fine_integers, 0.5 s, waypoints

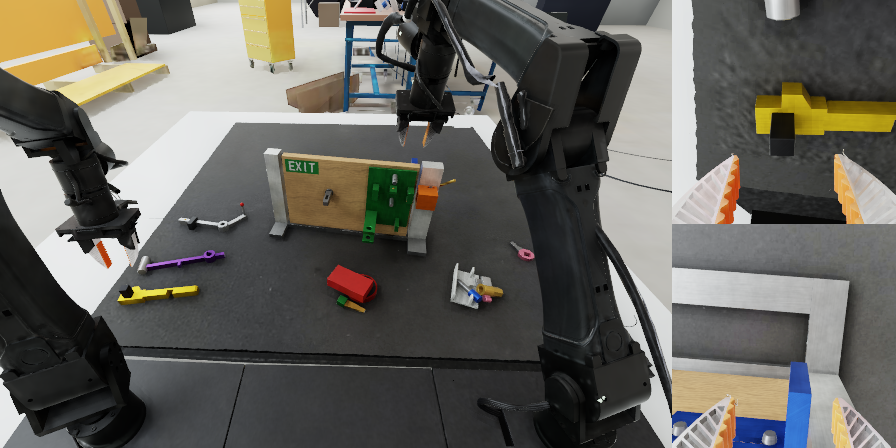R 461 -153 223, 24 -1 -97, -7 -100 -1, 40. L 243 403 84, -18 -1 -98, 17 -99 -2, 37. Camera -123 -2 487, 76 2 -65, 2 -100 0
46126,-15324,22274,-31136,1092,-3814,3961,24316,40276,8406,-31109,-2690,2835,3700

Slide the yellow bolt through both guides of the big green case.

46133,-15324,22290,-31056,1099,-3884,3980,23261,40327,8285,-31217,-2421,4040,3800
